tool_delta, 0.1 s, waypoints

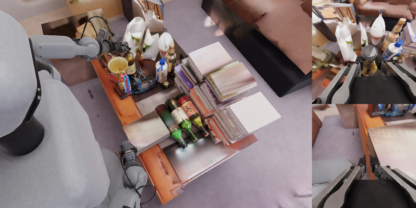R -167 1057 326, -24 67 71, 95 1 31, 15. L -169 843 840, 48 64 60, 78 0 -62, 29. Camera 1099, 0 88 48, 100 0 0

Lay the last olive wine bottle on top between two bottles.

R502519502499500500501 L499500501500500500471
